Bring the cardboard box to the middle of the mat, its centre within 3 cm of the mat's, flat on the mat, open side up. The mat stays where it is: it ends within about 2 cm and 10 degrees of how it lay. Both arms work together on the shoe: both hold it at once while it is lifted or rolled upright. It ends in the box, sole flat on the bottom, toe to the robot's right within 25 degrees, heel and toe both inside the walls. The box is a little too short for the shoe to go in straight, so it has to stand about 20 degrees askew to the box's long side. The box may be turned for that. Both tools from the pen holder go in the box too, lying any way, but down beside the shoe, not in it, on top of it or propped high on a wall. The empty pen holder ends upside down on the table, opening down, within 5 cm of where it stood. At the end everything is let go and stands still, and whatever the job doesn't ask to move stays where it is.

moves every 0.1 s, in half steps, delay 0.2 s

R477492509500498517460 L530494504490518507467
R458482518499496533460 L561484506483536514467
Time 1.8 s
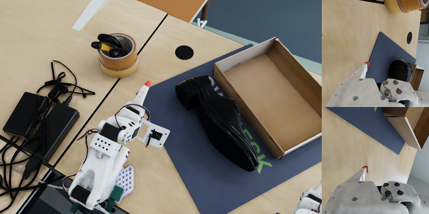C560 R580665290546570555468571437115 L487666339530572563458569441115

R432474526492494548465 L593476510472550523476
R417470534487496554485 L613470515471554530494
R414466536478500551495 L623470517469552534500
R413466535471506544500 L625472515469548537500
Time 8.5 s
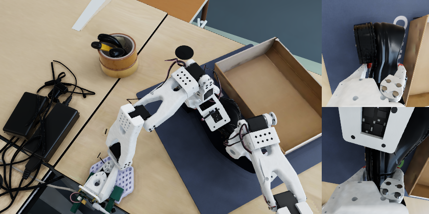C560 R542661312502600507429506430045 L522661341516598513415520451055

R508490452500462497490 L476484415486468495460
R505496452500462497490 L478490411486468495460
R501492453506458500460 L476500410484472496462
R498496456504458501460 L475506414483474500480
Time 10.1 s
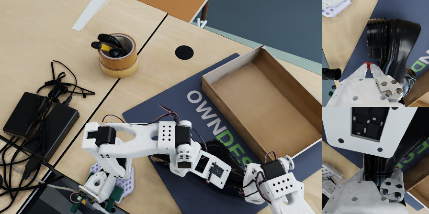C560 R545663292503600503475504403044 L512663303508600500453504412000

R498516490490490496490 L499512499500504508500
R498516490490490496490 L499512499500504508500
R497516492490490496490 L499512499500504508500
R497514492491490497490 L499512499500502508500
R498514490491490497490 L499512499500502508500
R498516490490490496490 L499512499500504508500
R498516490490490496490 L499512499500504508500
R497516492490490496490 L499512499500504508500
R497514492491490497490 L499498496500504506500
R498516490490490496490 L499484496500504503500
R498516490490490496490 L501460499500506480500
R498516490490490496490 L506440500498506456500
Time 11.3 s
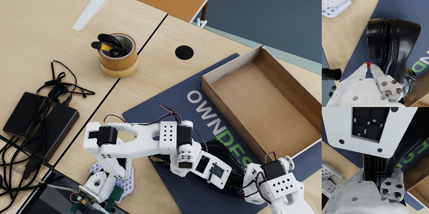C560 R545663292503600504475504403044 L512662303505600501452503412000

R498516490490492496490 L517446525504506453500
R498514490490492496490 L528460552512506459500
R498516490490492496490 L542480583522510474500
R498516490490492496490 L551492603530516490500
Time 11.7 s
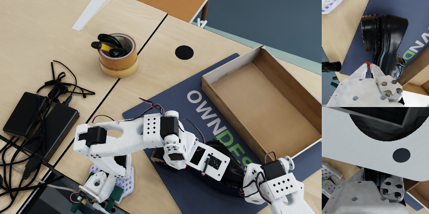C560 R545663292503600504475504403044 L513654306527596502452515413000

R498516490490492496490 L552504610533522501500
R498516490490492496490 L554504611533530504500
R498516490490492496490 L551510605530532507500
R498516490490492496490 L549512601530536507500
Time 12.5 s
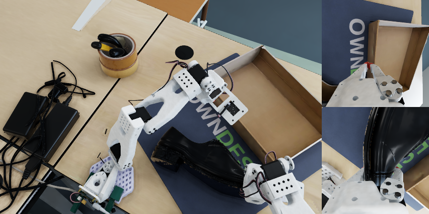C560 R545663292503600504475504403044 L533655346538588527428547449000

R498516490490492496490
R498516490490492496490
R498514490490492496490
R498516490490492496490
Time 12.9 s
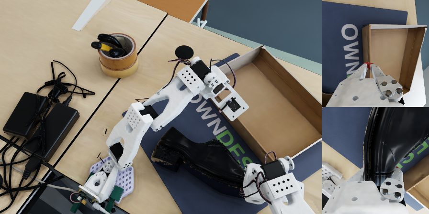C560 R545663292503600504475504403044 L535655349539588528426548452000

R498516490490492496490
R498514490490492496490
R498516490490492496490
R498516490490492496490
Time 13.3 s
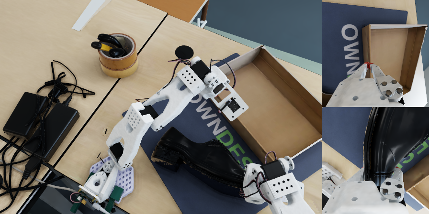C560 R545663292503600504475504403044 L535655349538588528426547453000

R498516490490492496490
R498516490490492496490
R498516490490492496490
R498516490490492496490 L500502500500500500533
R498516490490492496490 L500500500500500500533
R498516490490492496490 L500500500500500500525
R498516490490492496490 L500500500500500500507
R498516490490492496490
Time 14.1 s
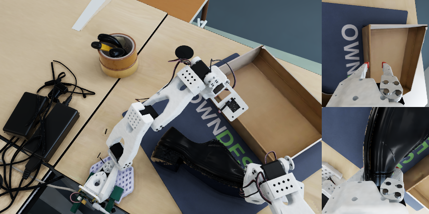C560 R545663292503600504475504403044 L535655349538588528425547453029

R498516490490492496490
R498516490490492496490
R498516490490492496490 L501508501499500501500
R498516490490492496490 L503516503497500503500
R498516490490492496490 L503524503497500506500
R498516490490492496490 L504530504497500506500
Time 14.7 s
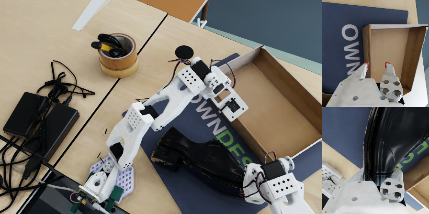C560 R545663292503600504475504403044 L535656349537589527425546453032

R498516490490492496490 L507530504497500506500
R498516490490492496490 L506534503496500507500
R498516490490492496490 L504526504
R498516490490492496490 L504518504499500501500
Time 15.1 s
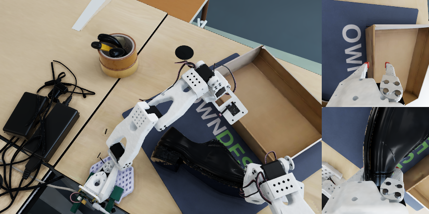C560 R545663292503600504475504403044 L535663349533591524423541451032

R498516490490492496490 L501510501
R498516490490492496490
R498516490490492496490
R498516490490492496490
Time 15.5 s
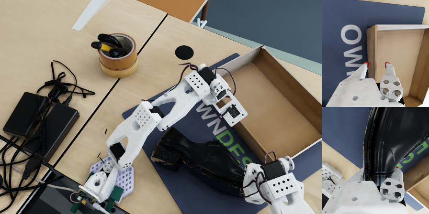C560 R545663292503600504475504403044 L536666350531592523422539451032

R498516490490492496490
R498516490490492496490
R498516490490492496490
R498516490490492496490
R498516490490492496490
R498516490490492496490
R498516490490492496490
R498516490490492496490
R498516490490492496490
R498516490490492496490 L500500500500500500468
R498516490490492496490 L500500500500500500468
R498516490490492496490 L501498501500500500480
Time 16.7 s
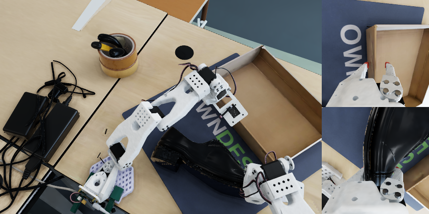C560 R545663292503600504475504403044 L536666350532592524422539451026

R498516490490492496490 L501500501500500500494
R498516490490492496490 L501500501501500499495
R498516490490492496490 L501500501501500499495
R498516490490492496490
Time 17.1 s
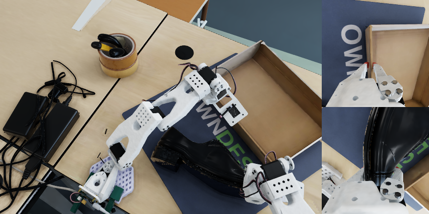C560 R545663292503600504475504403044 L536666350531592523422538451006

R498516490490492496490
R498516490490492496490 L497498497497492497495
R498516490490492496490 L491494494496482493495
R498516490490492496490 L476494482491468489495
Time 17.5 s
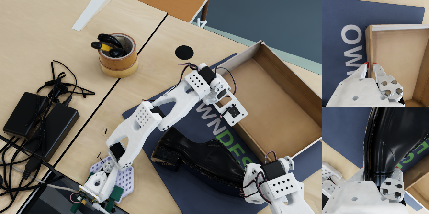C560 R545663292503600504475504403044 L536666350531592523422539451006

R498516490490492496490 L466492472488460483495
R498516490490492496490 L463496461487460482495
R498516490490492496490 L465498455488462480495
R498516490490492496490 L468500450486466480495
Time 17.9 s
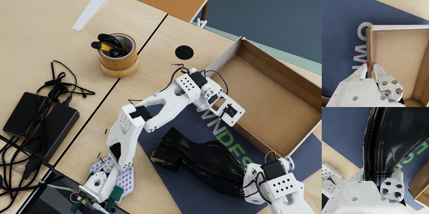C560 R545663292503600504475504403044 L530665347534591525440541432006

R498516490490492496490 L474504447483470483495
R498516490490492496490 L482508452480474492495
R498516490490492496490 L487514456476476502495
R498516490490492496490 L491516466480482509495
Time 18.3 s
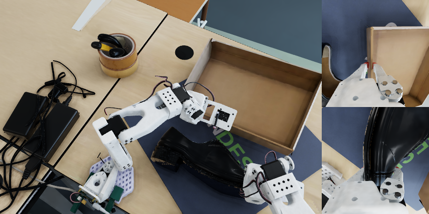C560 R545663292503600504475504403044 L524664338540588526466541416006

R498516490490492496490 L493518476482490516495
R498516490490492496490 L497510486490494510495
R498516490490492496490 L500508494496498504495
R498516490490492496490 L501504496
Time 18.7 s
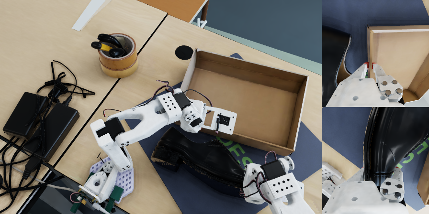C560 R545663292503600504475504403044 L523666333534592520474529408005

R498516490490492496490 L501502496
R498516490490492496490 L501502496
R498516490490492496490 L501504496
R498516490490492496490 L500504494
R498516490490492496490 L500504494
R498516490490492496490 L501504496
R498516490490492496490 L501502496
R498516490490492496490 L501504496
R498516490490492496490 L501504496
R498516490490492496490 L500504494
R498516490490492496490 L500504494499500501540
R498516490490492496490 L501502496499500501540
R498516490490492496490 L501502496499500501540
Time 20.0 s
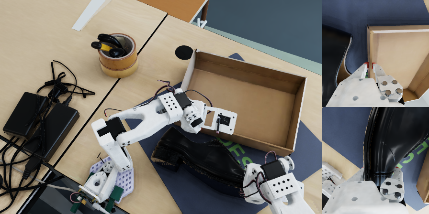C560 R545663292503600504475504403044 L523666333533592519474529408009

R498516490490492496490 L501502496499500501540
R498516490490492496490 L500504497499500501537
R498516490490492496490 L500504497499500501524
R498516490490492496490 L500504494499500501509
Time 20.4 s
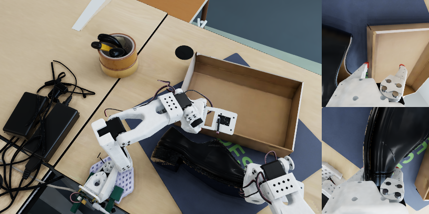C560 R545663292503600504475504403044 L523666333533592519474528408065

R498516490490492496490 L501504496
R498516490490492496490 L501502496
R498516490490492496490 L501502496
R498514490490492496490 L501502496
R498516490490492496490 L500488494
R498516490490492496490 L498476493
R498516490490492496490 L494452486500502497500
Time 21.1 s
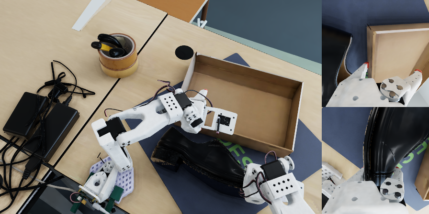C560 R545663292503600504475504403044 L523666332533593519474528408081

R498516490490492496490 L487438479
R498516490490492496490 L473428459500506492500
R498516490490492496490 L458430443500512489500
R498516490490492496490 L458454426500522489500
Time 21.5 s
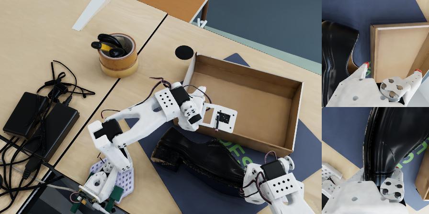C560 R545663292503600504475504403044 L519657329531593517472526408081

R498516490490492496490 L462478416497530486500
R498516490490492496490 L478516423493532502500
R498516490490492496490 L499540435492532514500
R498516490490492496490 L512546456495522520500
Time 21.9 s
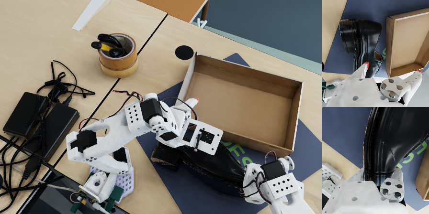C560 R545663292503600504475504403044 L512649313542590510458529414081

R498516490490492496490 L517544471497512523500
R498516490490492496490 L508528486497506514500
R498516490490492496490 L503510494
R498516490490492496490
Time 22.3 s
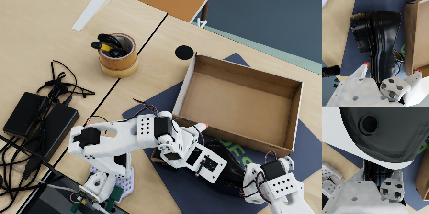C560 R545663292503600504475504403044 L514656305532595501443520420081

R498516490490492496490
R498516490490492496490
R498516490490492496490
R498516490490492496490
R498516490490492496490
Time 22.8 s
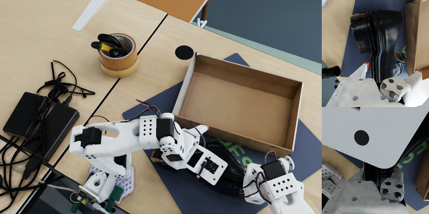C560 R545663292503600504475504403044 L514657305531595501443520420081

R498516490490492496490
R498516490490492496490
R498516490490492496490
R498516490490492496490
R498516490490492496490
R498516490490492496490 L501506504500498500500
R498516490490492496490 L502514507500496500500
R498516490490492496490 L503522511501494501500
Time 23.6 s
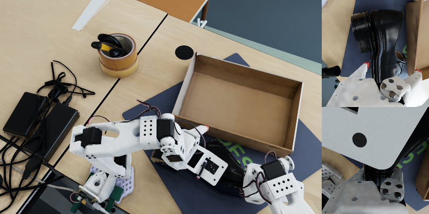C560 R545663292503600504475504403044 L514657305531595501443519420081

R498516490490492496490 L504526513500494500500
R498516490490492496490 L502526513500494500500
R498516490490492496490 L500526508
R498516490490492496490 L502520507500496500500
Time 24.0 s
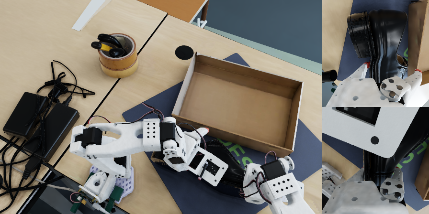C560 R545663292503600504475504403044 L515662306531595501444519419081

R498516490490492496490 L502516507
R498516490490492496490 L500510508
R498516490490492496490 L500504506
R498516490490492496490 L500500506
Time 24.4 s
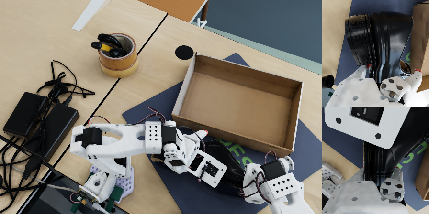C560 R545663292503600504475504403044 L515666306531595502445519419081

R498516490490492496490 L500500506
R498516490490492496490 L500500506
R498516490490492496490 L500500506
R498516490490492496490 L500500506
R498516490490492496490 L500500506
R498516490490492496490 L500500506
R498516490490492496490 L500500506
R498516490490492496490 L500500506
R498516490490492496490 L500500506
R498516490490492496490 L500500506
R498516490490492496490 L500500506500498500460
R498516490490492496490 L500500506500498500460
R498516490490492496490 L500500506500498500460
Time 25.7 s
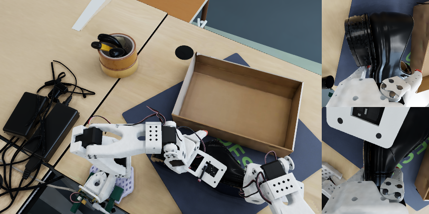C560 R545663292503600504475504403044 L515666306531595502445519419076

R498514490490492496490 L500500506500498500460
R498516490490492496490 L500500506500498500460
R498516490490492496490 L499500504500498500460
R498516490490492496490 L500500503
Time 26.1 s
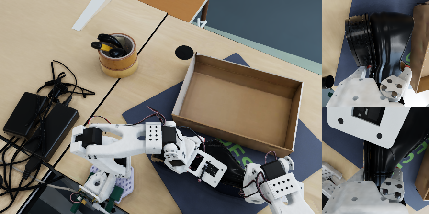C560 R545663292503600504475504403044 L515666306531595502445519419066

R498516490490492496490 L499500504
R498516490490492496490 L501500504
R498516490490492496490 L499502504
R497506492497494500490 L500490503500498494490
R497498494506496503490 L500480503500498492490
R499486499518498507490 L501466501501500484490
R499474504528500511490 L501456501501502479460
R500458511536498512490 L507442504504504470460
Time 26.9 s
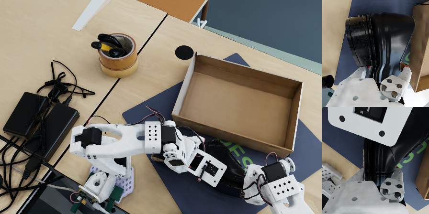C560 R545663291502600506474506404044 L515665306532595502446520418063

R503446517540498511490 L511430508508508463460
R509434525545496508490 L517420520514508457460
R512428531547492504490 L519412527518506453460
R517432539545496499490 L523414539524504459490
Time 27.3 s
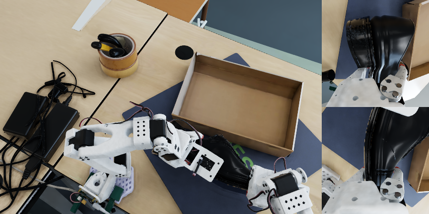C560 R545657292497598522475520405044 L515657308542590504446529421058

R523438548544500495490 L528416549529502461490
R528452560541504492490 L533426566534500468490
R532460570538506490490 L538436576538498475490
R535472576537508491490 L542448586539496477490
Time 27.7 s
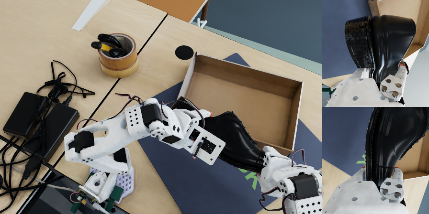C560 R548646300497589546477544413044 L519646317557581515448550430057

R534484577537508491490 L544458587539496477490
R535490579535506490490 L544466587539498480490
R536494577532506490490 L544470590541498481490
R532500570530504493490 L538476582535498484490
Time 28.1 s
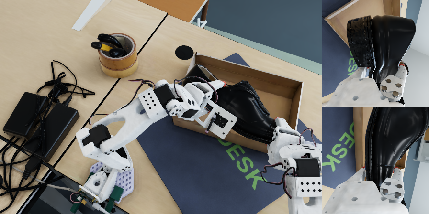C560 R556643316505576565476564427044 L528643334562571533452568444057

R526506565527502493490 L536482574532498487490
R523512556523502494490 L533488566530498487490
R520514551520502494490 L530492560527498487490
R515510542515500496490 L525490549522498488490
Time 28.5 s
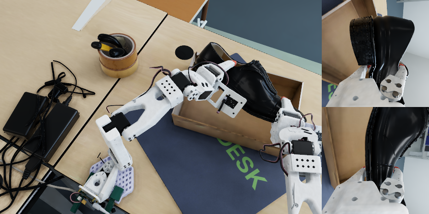C560 R562647331511565575475575439044 L535646350563562546455578457057

R510504532515500496490 L520482539520500488490
R506488520514498494490 L512468525517500488490
R500482508510498496490 L506462511513500487490
R496478504508496497490 L503460506511500489490
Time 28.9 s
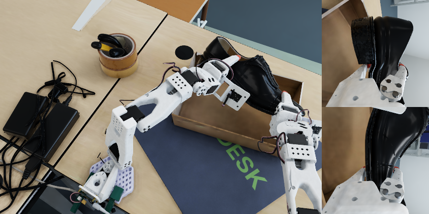C560 R566653338514561578474578443043 L540651358563558551456581462057

R496478504510496496490 L502460507511500489490
R497478503510496496490 L503460506511500489490
R497478503508496497490 L503460506511500489490
R496478504510496496490 L503460506513500487490
R496478504510496496490 L503460506511500489490
R496478504508496497490 L503460506511500489490
R496478504508496497490 L503460506511500489490
R497480503508496497490 L503460506511500489490
R496478504510496496490 L501460504511500489490
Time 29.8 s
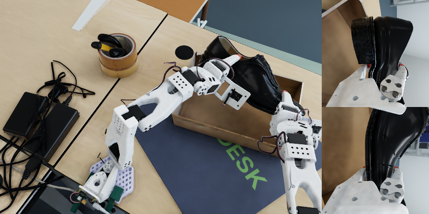C560 R566653338514561578474578444043 L540651359563558551456581462057

R496478504510496496490 L501460504511500489490
R493484504507496498490 L499468507510498487490
R489492506504496499490 L497476509508496489490
R489504506504494499490 L496490510508496489490
R487510507506494500490 L494494511508496489490
R492516506507496498490 L497500509507498490490
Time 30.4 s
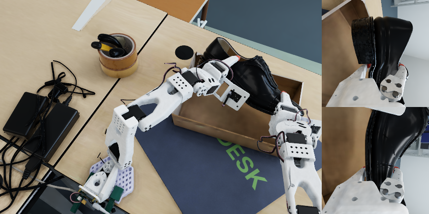C560 R566655338513562577474578442043 L539653359563558551456581461057

R494516506510496498490 L500500508510498490490
R493514504507496498490 L500500506507498493490
R494510503504496499490 L500500506506498494490
R496506501 L500498506504498496490
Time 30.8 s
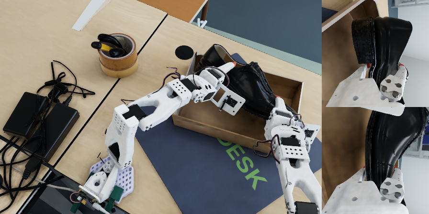C560 R565661339512562577475577442043 L539660359563558552457581461057

R496506501504498499490 L499500504503500497490
R496502501503498500490 L499500504503498497490
R497504500 L497504503500498500490
hold
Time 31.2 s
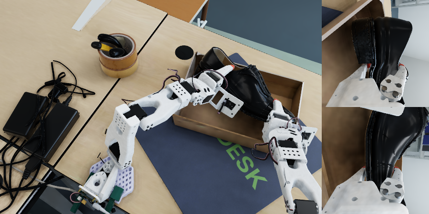C560 R564663339512562578475578442043 L538662360563558552457581461057

R496498501 L500494503
R496496501 L500494503
R497498503 L500492503
R497498503 L500490503
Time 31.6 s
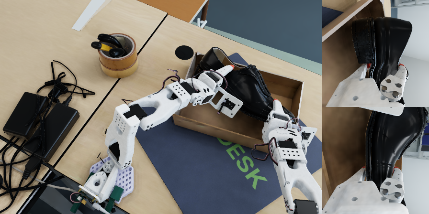C560 R564663339512561578475578443043 L538662360563557552457582462057

R499498501 L500490503
R499496501 L500490503
R496496501 L500492503
R496496501 L500492503
R497498503 L500492503
R497498503 L500492503
R499496501 L500492503
R496498501 L500490503
R496496501503496497519 L500490503503500497522
R499496501501498499519 L500492503503500497522
R499498501501498499517 L500492503503500497519
R500494503 L504488499503502497505
R500492503 L506486500
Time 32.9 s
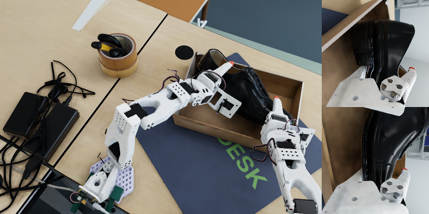C560 R564665338511563577475577441059 L537664360561560552456580460075

R500492503 L506486500
R500492503 L506486500
R500488494 L497484494
R498484487 L491482486
R497474477 L483478480504502496500
R497470472 L480478475504502496500
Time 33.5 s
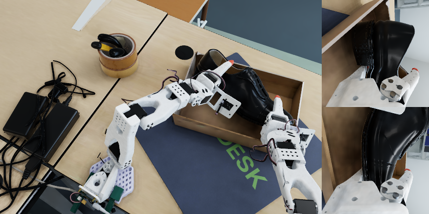C560 R564665337511563577475577441061 L537664360561559552456580460077

R495468468 L476476471501502499500
R495466465504498499500 L473472471
R497454460500500497500 L470458468497502503500
R495444459499500499500 L468448466493502507500
